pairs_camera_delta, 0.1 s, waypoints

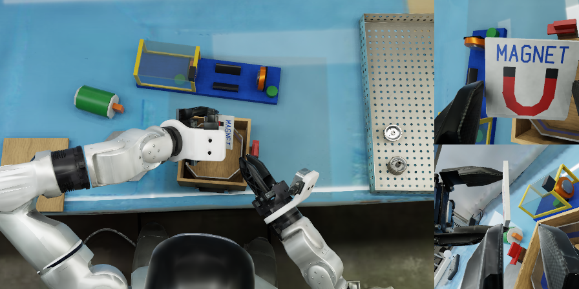R 53 31 806, -56 -81 19, 52 -16 84, 23. L -2 -23 808, 62 -17 76, -1 97 23, 60. Camera 955, 0 -24 -97

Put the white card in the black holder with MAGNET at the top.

R: position x=-6 y=+3 z=-3 rotation rx=+0.5 ry=-0.8 rz=-1.1 grip=+1 | L: position x=+1 y=+0 z=-1 rotation rx=-0.1 ry=+0.4 rz=+0.4 grip=-5
